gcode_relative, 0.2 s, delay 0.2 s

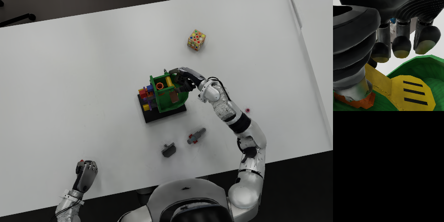R 385 -18 188, -12 82 -55, -99 -15 -1, 26, tips -8 -80 132, -9 -118 132, 2 -77 89, 16 -82 84, 33 -86 75. L 186 337 54, 66 41 -63, 54 -84 1, 16, tips -4 81 132, -6 110 131, 3 80 84, 18 83 80, 32 84 73. Camera 136 38 864, 24 -4 -97, -17 -99 0

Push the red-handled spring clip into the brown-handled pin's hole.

T1 G91 G1 X-7.0 Y-14.3 Z0.7 A1.4 B1.5 C0.7 S29.3
T2 G91 G1 X-0.2 Y-16.6 Z8.3 A-7.4 B1.0 C-2.9 S0.0
